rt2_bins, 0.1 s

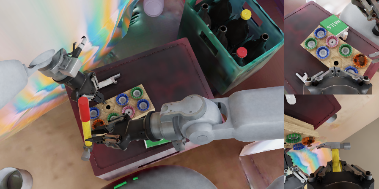R 318 49 487, 27 84 -47, -80 47 38, 18. L 415 -14 395, -38 -36 -85, -70 71 1, 0. Camera 136 -25 1389, 25 -10 -96, -36 -93 0

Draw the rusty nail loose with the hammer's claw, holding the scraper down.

0 128 128 128 128 128 128 255 126 128 128 128 128 128 255
